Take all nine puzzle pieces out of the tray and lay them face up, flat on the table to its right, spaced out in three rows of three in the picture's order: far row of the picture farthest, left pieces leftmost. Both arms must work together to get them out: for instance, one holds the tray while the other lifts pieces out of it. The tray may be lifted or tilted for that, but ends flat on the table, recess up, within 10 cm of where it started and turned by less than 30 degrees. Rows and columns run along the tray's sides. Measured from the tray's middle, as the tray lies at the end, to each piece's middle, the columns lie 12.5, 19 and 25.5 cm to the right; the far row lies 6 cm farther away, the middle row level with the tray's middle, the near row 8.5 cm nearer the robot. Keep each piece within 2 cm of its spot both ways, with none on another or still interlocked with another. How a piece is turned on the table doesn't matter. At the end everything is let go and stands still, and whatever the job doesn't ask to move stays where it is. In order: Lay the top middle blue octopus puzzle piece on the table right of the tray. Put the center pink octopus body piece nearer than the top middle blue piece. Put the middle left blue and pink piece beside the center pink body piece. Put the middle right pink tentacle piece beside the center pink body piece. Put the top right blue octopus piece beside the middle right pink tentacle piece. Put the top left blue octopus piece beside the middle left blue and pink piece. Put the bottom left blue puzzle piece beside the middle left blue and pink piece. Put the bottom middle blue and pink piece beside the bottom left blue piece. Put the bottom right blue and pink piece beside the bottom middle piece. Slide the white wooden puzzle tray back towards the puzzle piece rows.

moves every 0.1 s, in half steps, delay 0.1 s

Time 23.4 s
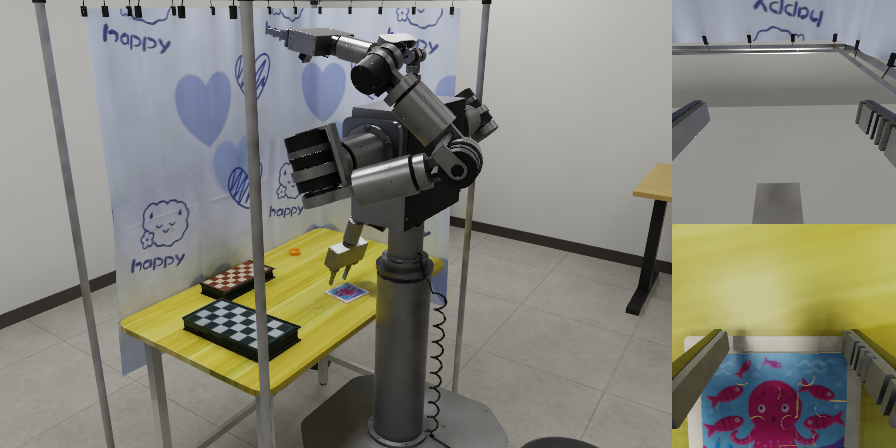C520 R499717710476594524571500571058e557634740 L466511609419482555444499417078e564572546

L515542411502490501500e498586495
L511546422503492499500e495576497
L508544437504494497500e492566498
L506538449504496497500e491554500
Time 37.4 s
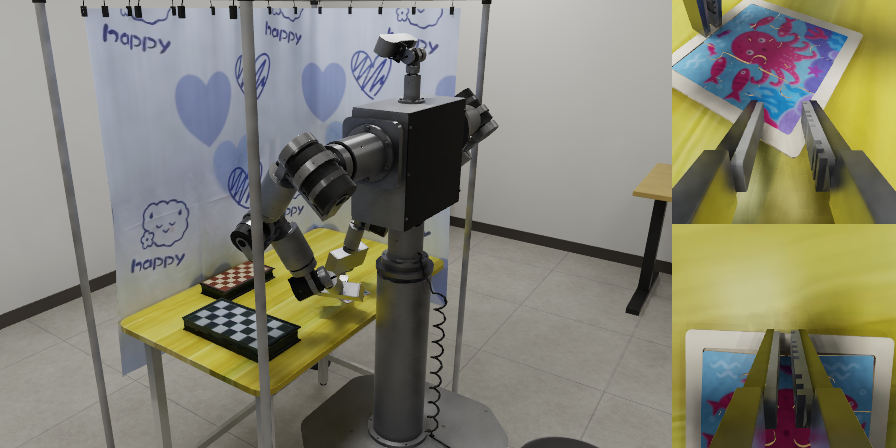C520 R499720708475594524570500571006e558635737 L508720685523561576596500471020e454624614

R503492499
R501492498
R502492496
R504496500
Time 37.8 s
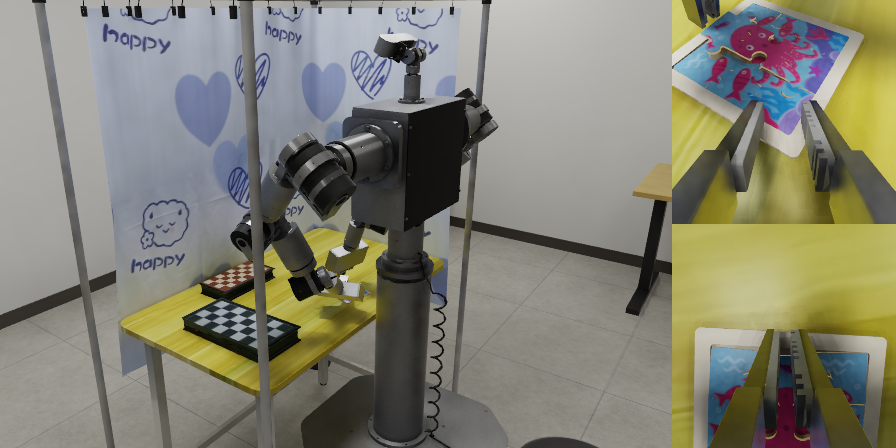C520 R499718707475594524570500571006e558635738 L508720685523561576596500471020e454624614

R505498503
R505500503
R504500502
R498500499
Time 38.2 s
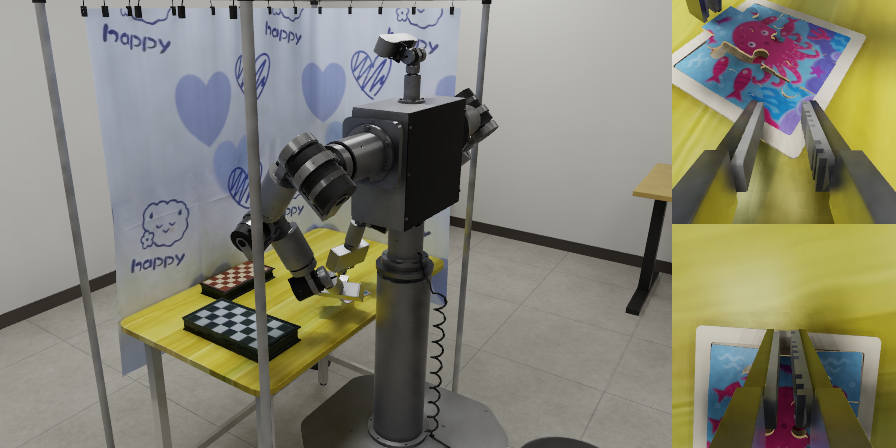C520 R500718708475594524570500571006e558635738 L508720685523561576596500471020e454624614

R496502495
R494500490
R494500490e487490491
R495500493
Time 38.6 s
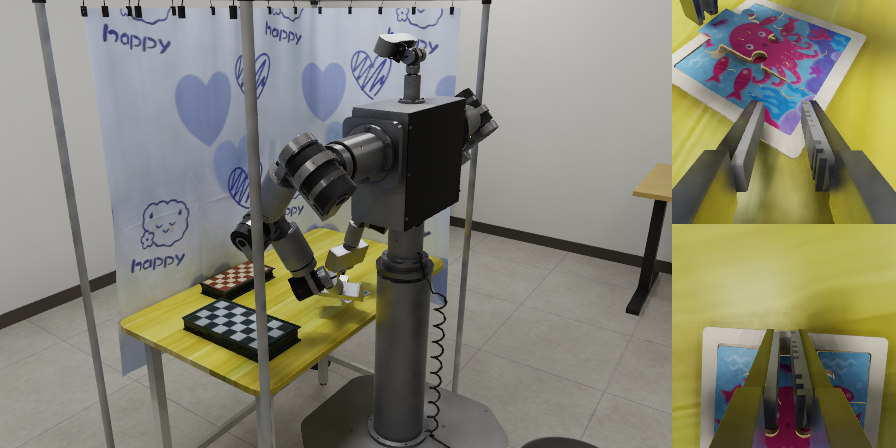C520 R499718707475594524571500571006e557634737 L508720685523561576596500471020e454624614

R495500493
R497504494
R499508497
R498508499
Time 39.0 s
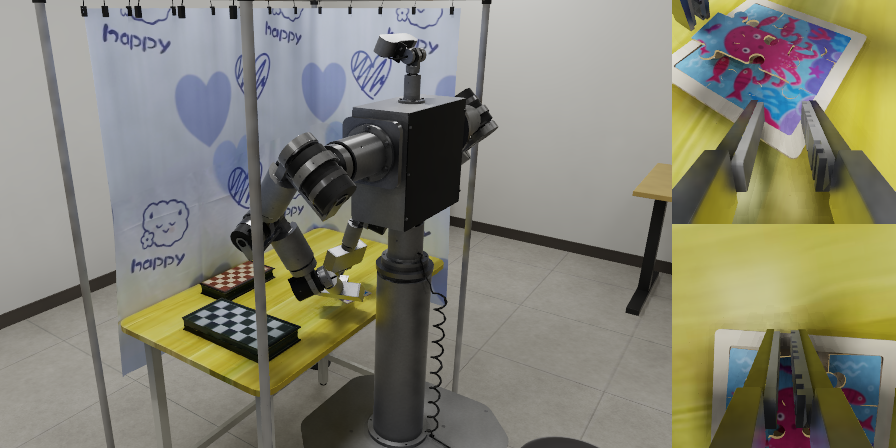C520 R498719706475594524571500571006e556633736 L508720685523561576596500471020e454624614

R496506503
R495504504
R495504504
R493502505
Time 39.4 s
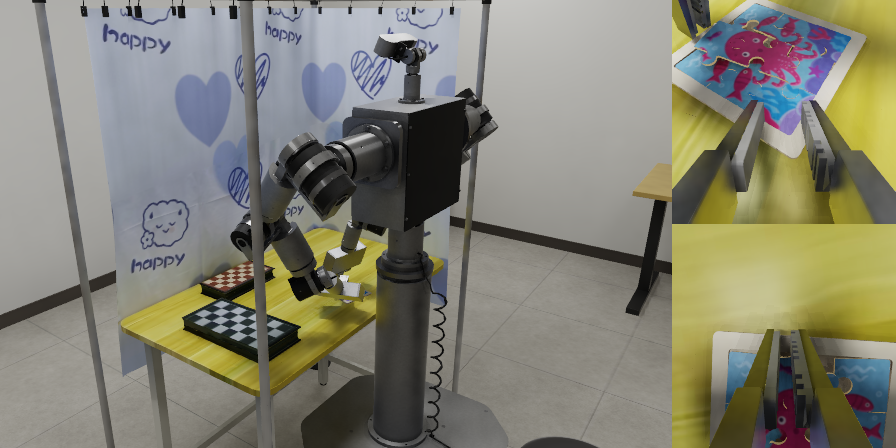C520 R497720706475594523571501570006e556633736 L508720685523561576596500471020e454624614

R495500506
R498496504
R497490501
R504492497495498493540
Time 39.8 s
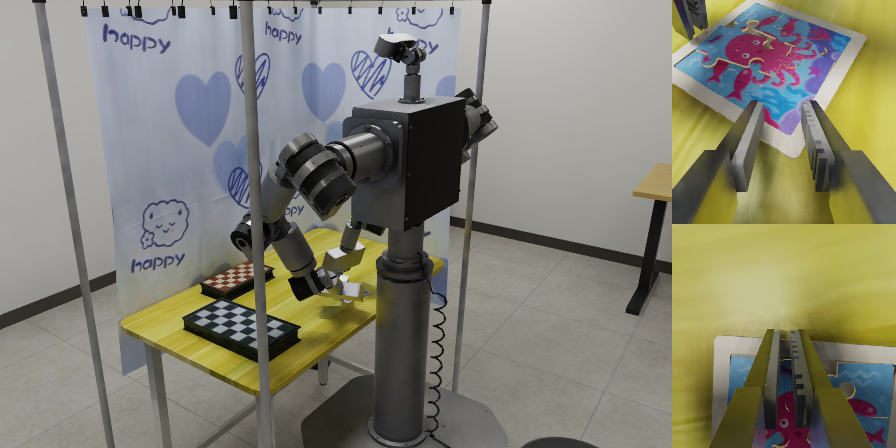C520 R497719706475594523571501571006e555633736 L508720685523561576596500471020e454624614

R509498496490496488540
R507500495489496490533
R507500495491498491514
R506500497491498491500
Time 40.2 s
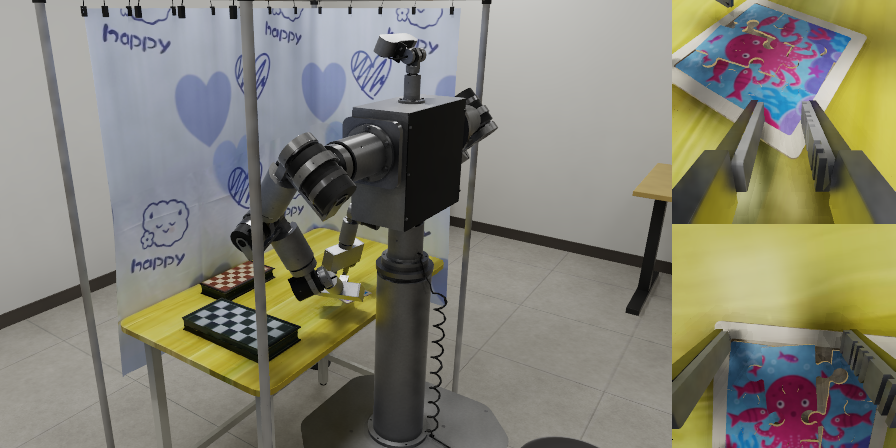C520 R499719705483597516569500573060e554631738 L508720685523561576596500471020e454624614

R507498495491496491500
R506498497493498492500
R504500497495498493500
R504500497494498495500
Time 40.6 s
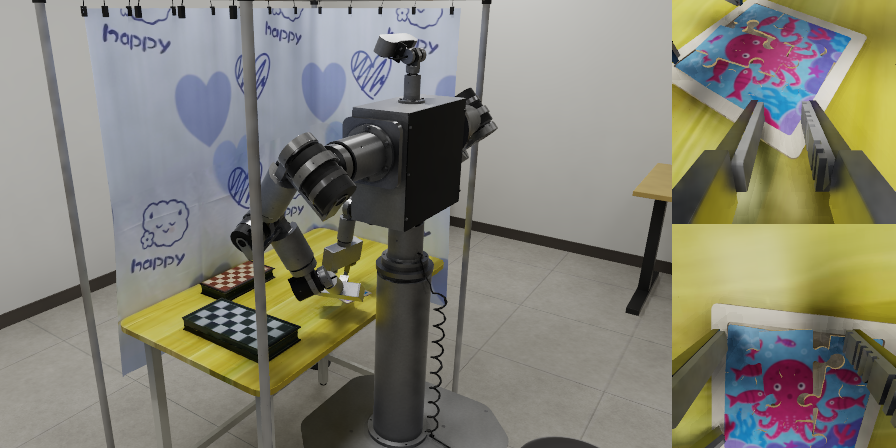C520 R500719705489599510567500574060e554630740 L508720685523561576596500471020e454624614

R505500498494500495500
R504500497
R504500497497498496500
R504498497496496495500e490486506
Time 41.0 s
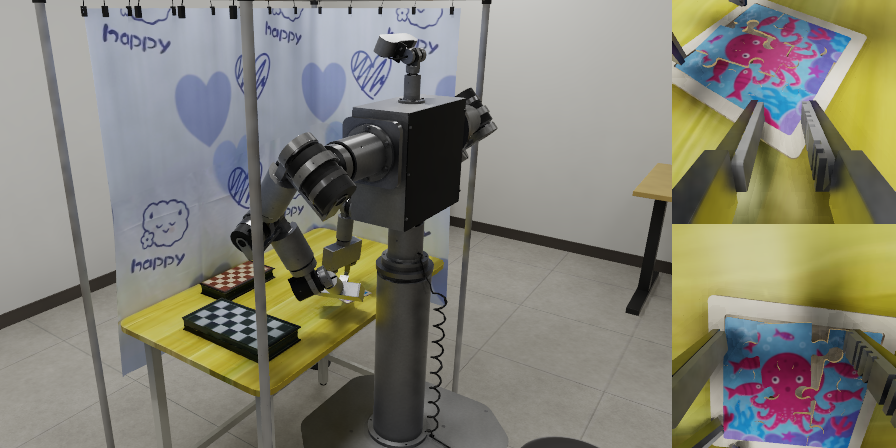C520 R501719704492599507566500575060e553630740 L508720685523561576596500471020e454624614

R504498497494498495500e490486506
R504500497495498493500
R504500497497500494500
R504498497496500495500
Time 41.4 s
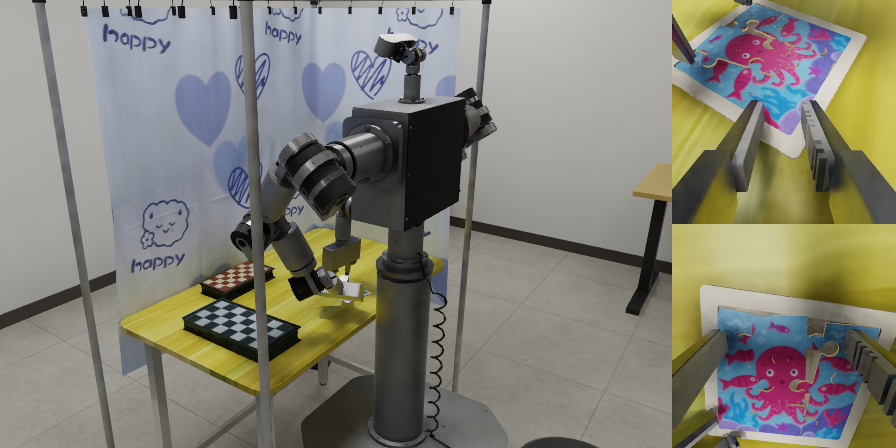C520 R502719703497600503565500576060e552628741 L508720685523561576596500471020e454624614

R504498497496498495500
R504500497496498495500
hold
hold
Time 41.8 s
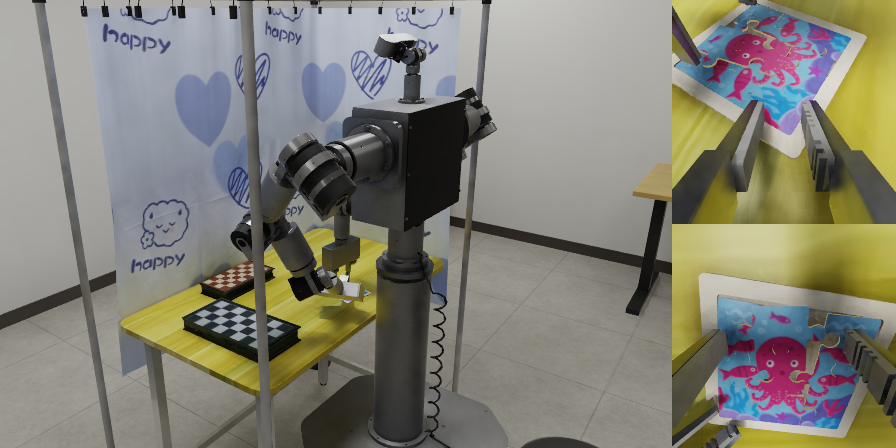C520 R502719703500600500564500577060e552628741 L508720685523561576596500471020e454624614

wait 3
R500502500
R501504498
R501504498
R503504499
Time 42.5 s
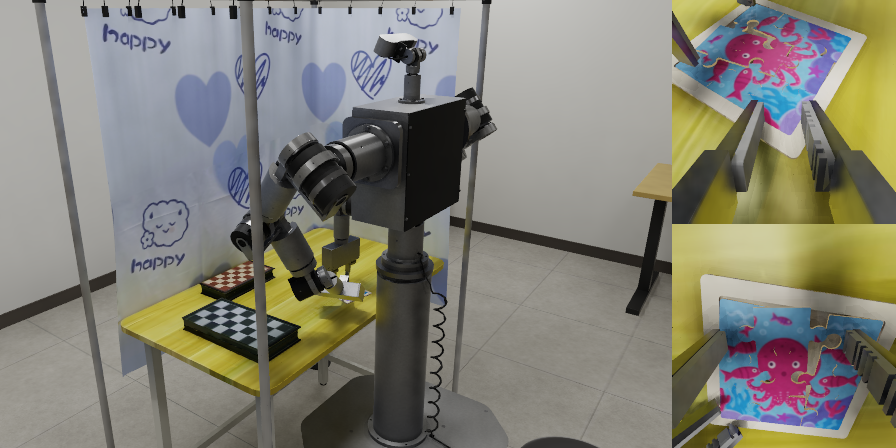C520 R502719703499600500564500576060e552628741 L508720685523561576596500471020e454624614

R503504499
R500506500
R501506498
R501504498
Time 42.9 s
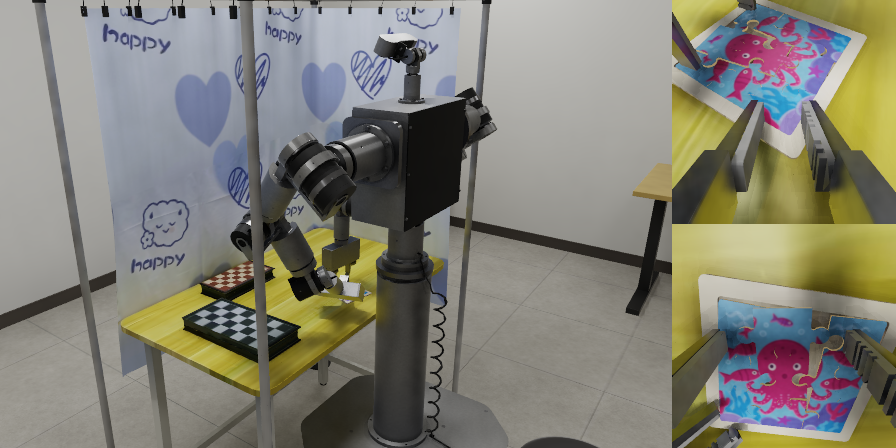C520 R502720702499600500565501576060e552628740 L508720685523561576596500471020e454624614

R501504498
R501506498
R500504500
hold
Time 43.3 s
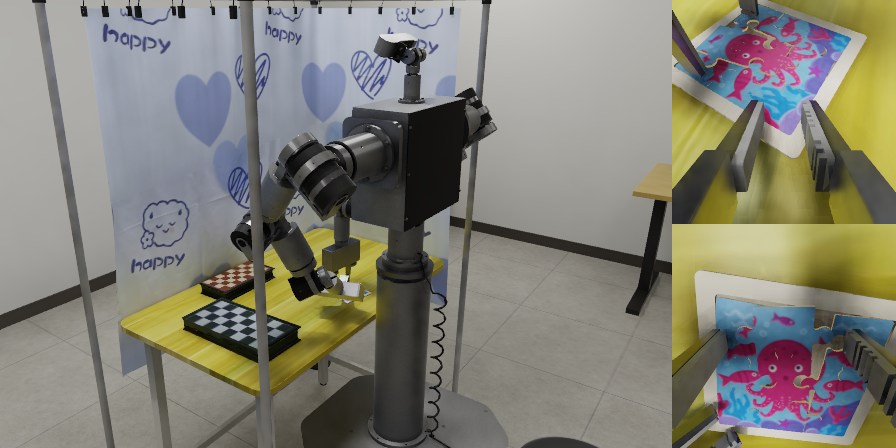C520 R502720702499600500565501576060e552628740 L508720685523561576596500471020e454624614

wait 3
R500504500
R500508500
R498506499
R498506499
